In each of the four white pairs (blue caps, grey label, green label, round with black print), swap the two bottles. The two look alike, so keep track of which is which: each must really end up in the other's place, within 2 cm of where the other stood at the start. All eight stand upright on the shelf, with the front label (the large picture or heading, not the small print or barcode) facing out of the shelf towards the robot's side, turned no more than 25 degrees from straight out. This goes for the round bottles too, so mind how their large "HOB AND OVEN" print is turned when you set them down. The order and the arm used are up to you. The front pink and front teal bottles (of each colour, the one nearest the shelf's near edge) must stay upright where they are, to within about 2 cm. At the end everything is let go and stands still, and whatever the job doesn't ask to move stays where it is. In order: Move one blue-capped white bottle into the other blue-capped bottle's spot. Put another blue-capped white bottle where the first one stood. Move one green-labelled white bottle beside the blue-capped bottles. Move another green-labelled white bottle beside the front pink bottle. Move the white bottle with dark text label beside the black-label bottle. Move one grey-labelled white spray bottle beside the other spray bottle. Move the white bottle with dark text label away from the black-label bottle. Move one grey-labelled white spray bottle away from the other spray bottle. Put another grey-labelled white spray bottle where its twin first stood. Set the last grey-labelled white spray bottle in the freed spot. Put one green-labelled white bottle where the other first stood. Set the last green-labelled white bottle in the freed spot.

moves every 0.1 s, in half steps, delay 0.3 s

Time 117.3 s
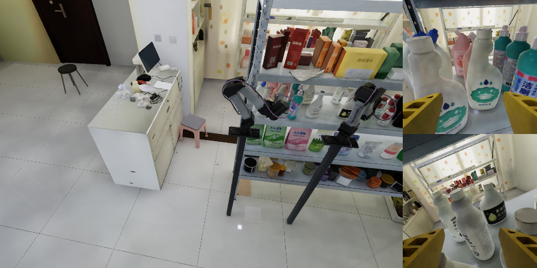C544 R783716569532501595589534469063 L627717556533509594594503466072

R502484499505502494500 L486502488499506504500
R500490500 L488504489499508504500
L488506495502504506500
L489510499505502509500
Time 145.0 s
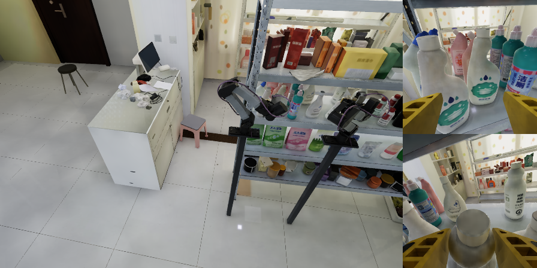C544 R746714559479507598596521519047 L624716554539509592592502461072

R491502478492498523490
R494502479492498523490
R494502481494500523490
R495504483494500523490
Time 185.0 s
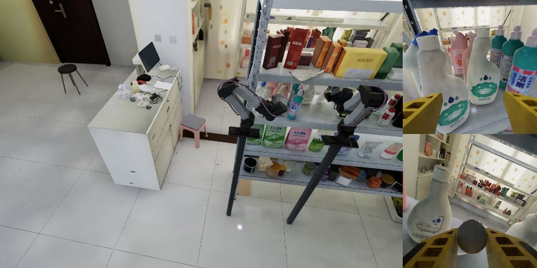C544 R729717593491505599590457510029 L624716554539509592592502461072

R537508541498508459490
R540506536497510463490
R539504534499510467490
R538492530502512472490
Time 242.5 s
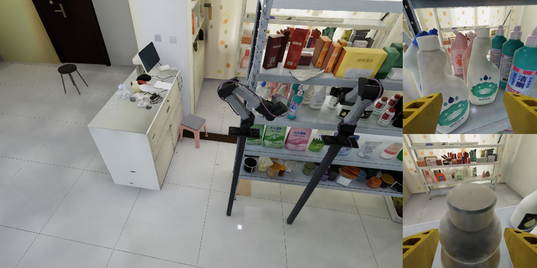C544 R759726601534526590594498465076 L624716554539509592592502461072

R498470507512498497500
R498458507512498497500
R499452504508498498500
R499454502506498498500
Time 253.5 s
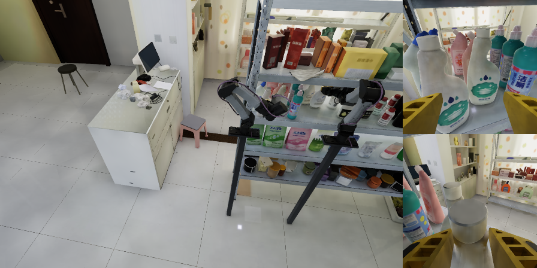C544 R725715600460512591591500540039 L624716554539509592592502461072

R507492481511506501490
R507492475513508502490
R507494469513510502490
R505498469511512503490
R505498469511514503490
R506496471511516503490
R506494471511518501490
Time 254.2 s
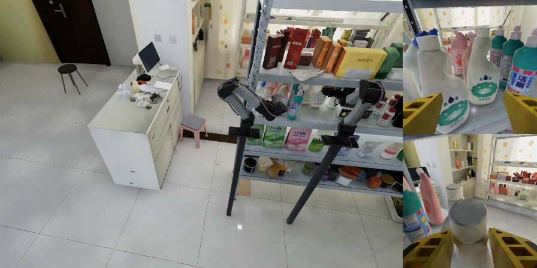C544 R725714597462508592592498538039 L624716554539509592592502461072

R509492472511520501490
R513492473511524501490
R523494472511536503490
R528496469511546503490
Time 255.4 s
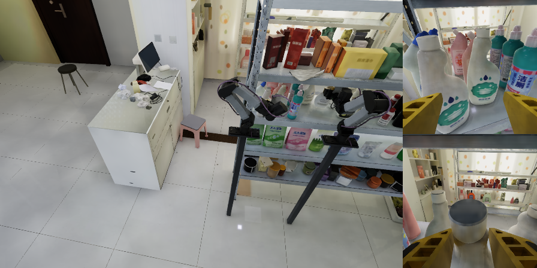C544 R729711587507499600600495493039 L624716554539509592592502461072

R560496491502536506490
R544490495504526505490
R537490497506518505490
R530496497503514503490
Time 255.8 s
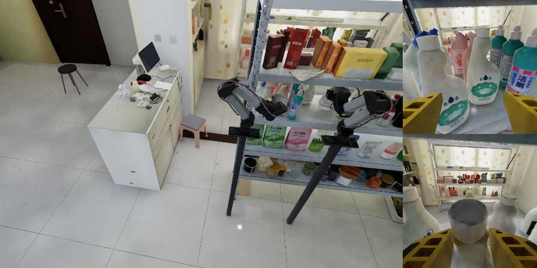C544 R737713585527503596596495473039 L624716554539509592592502461072

R528502496501510504490
R524506495501508502490
R524510495499506502490
R518510497
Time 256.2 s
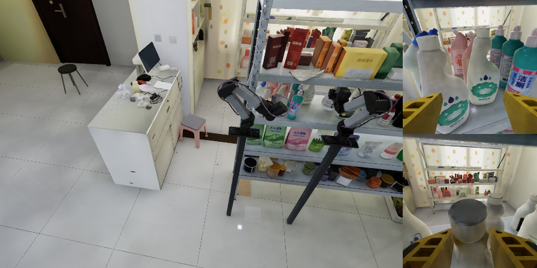C544 R741712585533503594594495467039 L624716554539509592592502461072

R512510497
R503508497
R501508498
R501508498
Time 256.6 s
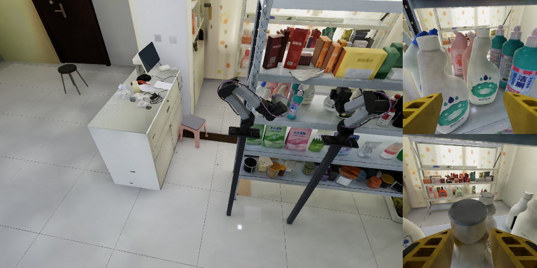C544 R744713584537503593593495464039 L624716554539509592592502461072

R501508498
R501508498
R503506497
R503506497
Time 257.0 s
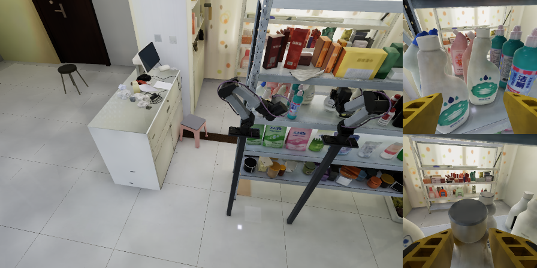C544 R744713585536503593593495464039 L624716554539509592592502461072

R501506498
R499506498
R499504498
hold
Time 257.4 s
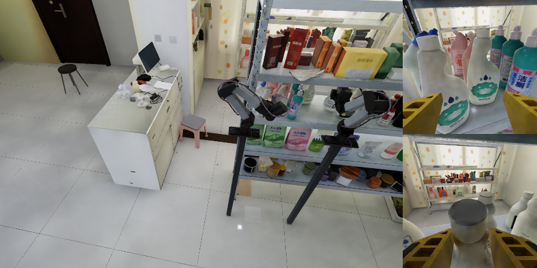C544 R744713584536504593593496464039 L624716554539509592592502461072

R500494500
R500494500
R500496500
hold
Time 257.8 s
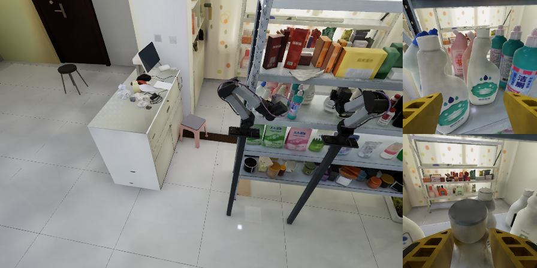C544 R744714584536504593593496464039 L624716554539509592592502461072

hold
hold
hold
R505488509503498497490
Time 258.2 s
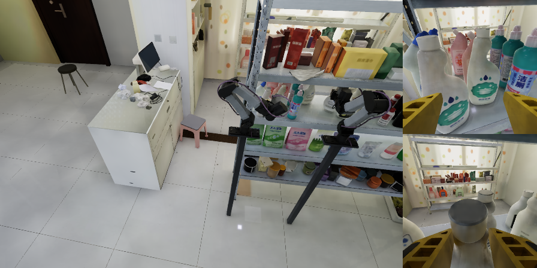C544 R744714584536504593593496464039 L624716554539509592592502461072

R508476519508496493490
R514474525508496493490
R517470528510498493490
R516464533511496495490
R517458535513496494490
R517456537513498494490
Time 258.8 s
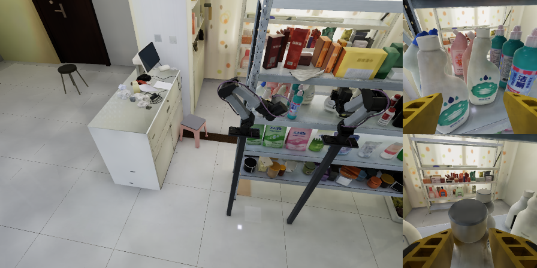C544 R747715586536504593593495464039 L624716554539509592592502461072

R519454536513498494490
R519454536513500494490
R520456534513500494490
R520458534513500494490
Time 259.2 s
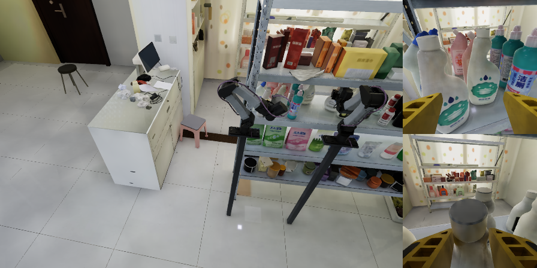C544 R749716589534505594594495466039 L624716554539509592592502461072

R522460533513500494490
R516460526513500494490
R513466523509500495490
R512470519508500498490
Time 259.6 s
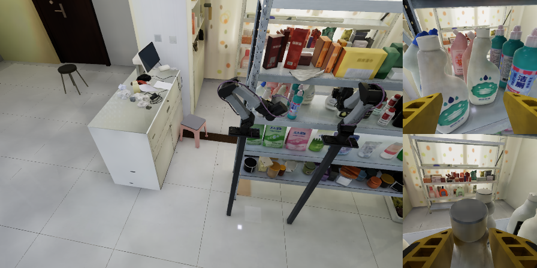C544 R752715593534504594594495466039 L624716554539509592592502461072

R514476519506502498490
R514482519504502499490
R514488519502502499490
R513488517
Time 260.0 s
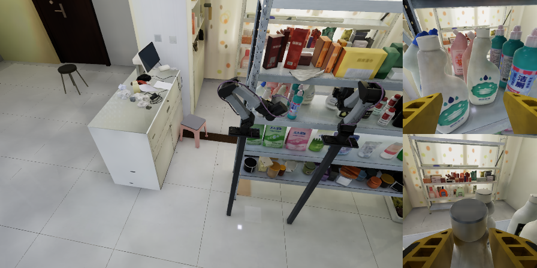C544 R753715594534504594594496466039 L624716554539509592592502461072

R511484516
R510480514
R508478512
R508476512
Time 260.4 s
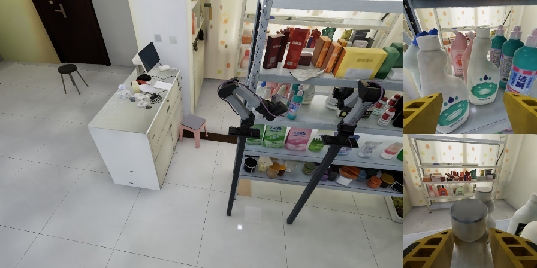C544 R754717595534506594594495466039 L624716554539509592592502461072

R508476512
R507478510
R504484507
R501494504
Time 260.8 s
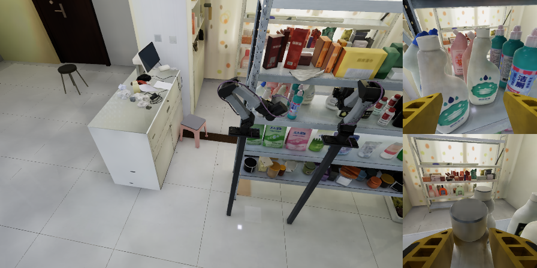C544 R754716596534505594594496466039 L624716554539509592592502461072

hold
hold
hold
R505488503505502494490
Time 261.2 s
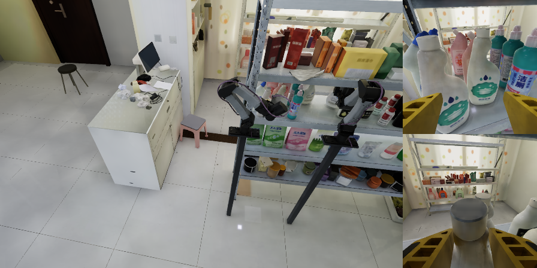C544 R755714597535503594594496465039 L624716554539509592592502461072

R511474507509504489490
R513470509511506488490
R515466510513506488490
R517466508516506489490
R517464508517506489490
R514464506516506489490
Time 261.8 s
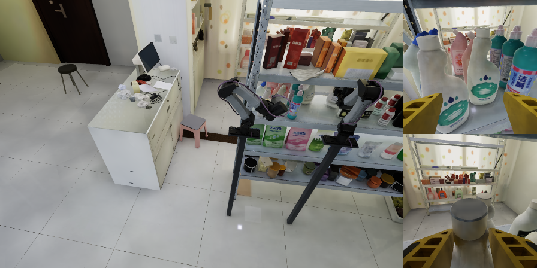C544 R756714599535502594593494465039 L624716554539509592592502461072

R512466507516506489490
R510474505510504493490
R511482507507502496490
R510488505
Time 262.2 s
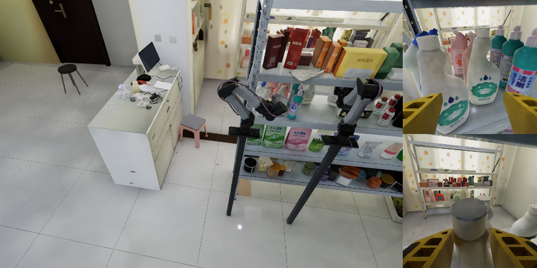C544 R757712601537498593593492463039 L624716554539509592592502461072

R507492504
R504494501
R502492499
R499490498
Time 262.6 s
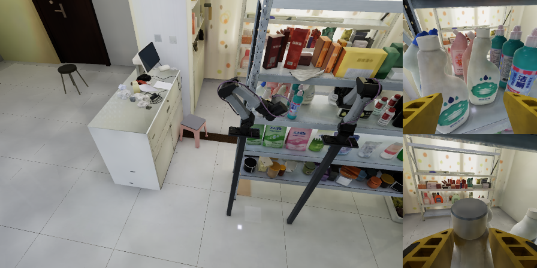C544 R759712602538496593592492462039 L624716554539509592592502461072

R499490498
R499490498
R499490498
R499490498
R499492498
R499494498
hold
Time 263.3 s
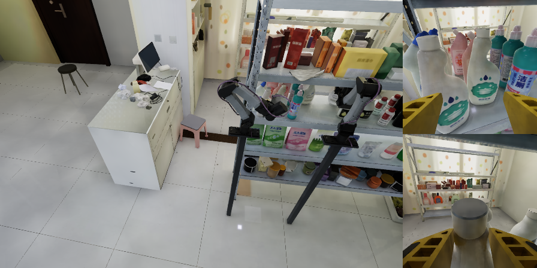C544 R759712602538495592592492462039 L624716554539509592592502461072

hold
hold
hold
R491518492492496509490
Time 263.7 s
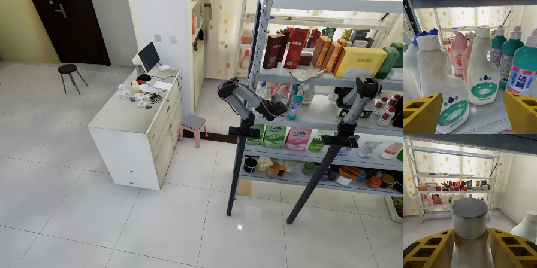C544 R759711602538494592592492462039 L624716554539509592592502461072

R481536485486494515490
R474540483484490515490
R468544482482484516490
R465548487480480516490
R462552491477474515490
R455550495479470514490
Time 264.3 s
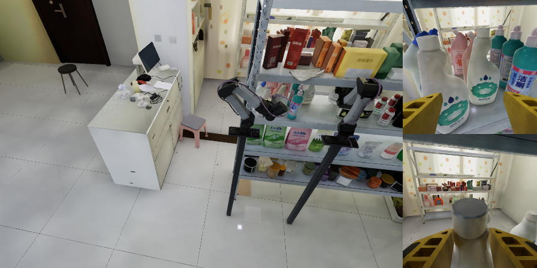C544 R758710601536494593593493463039 L624716554539509592592502461072

R451548496479466513490
R443538506481460512490
R438530516483456511490
R435528521484454511490
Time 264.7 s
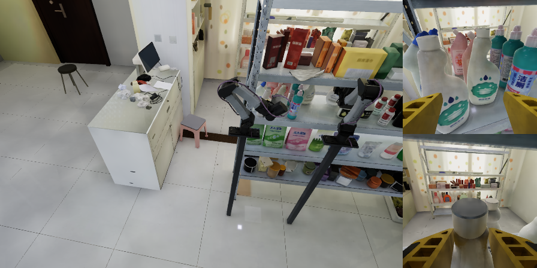C544 R754711601525498597597495474039 L624716554539509592592502461072

R435524528486454510490
R455534516488470510490
R474554504486484508490
R486574494480494510490
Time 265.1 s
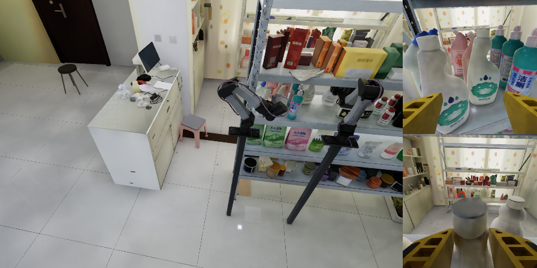C544 R747711603506501600600495494039 L624716554539509592592502461072

R490580488478496511490
R489596484470498511490
R489604484464498513490
R490594486466498512490
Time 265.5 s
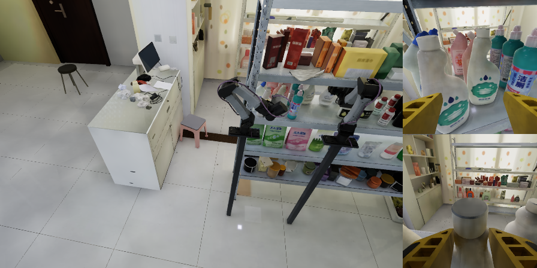C544 R744715605500503600600496500039 L624716554539509592592502461072

R490590486466498512490
R490588486466498512490
R490588486466498512490
R490588486466498512490
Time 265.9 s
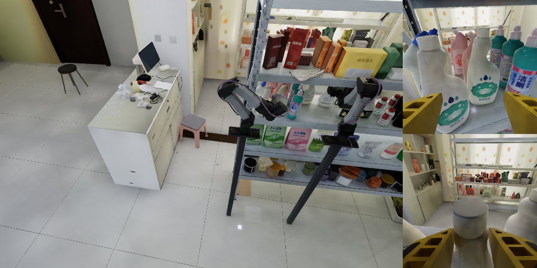C544 R744717605500505600600496500039 L624716554539509592592502461072

R490588486466498512490
R490590486466498512490
R490588486466498512490
R490586486465498510490
R493546492481498506490
R498508499497500503490
R498508499
R498510499
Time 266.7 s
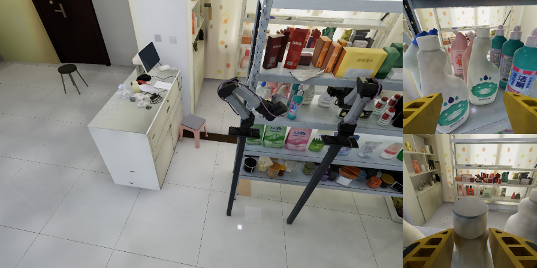C544 R744717605500504600600497500039 L624716554539509592592502461072

R499510498494500502490
R498510499494500502490
R498510499494500502490
R498510499494500502490
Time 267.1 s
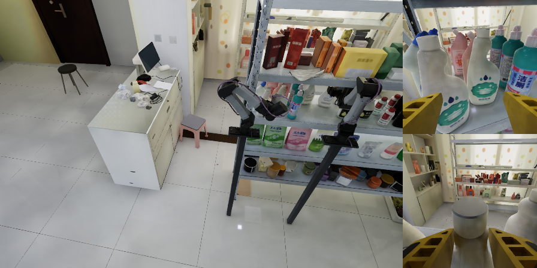C544 R744717605500504600600497500039 L624716554539509592592502461072

R498510501494500502490
R500510500494500502490
R500510500494500502490
R498510499494500502490
R500510500494500502490
R499510498494500502490
R498510501
R500510500
R500508500
R500508500
R500508500
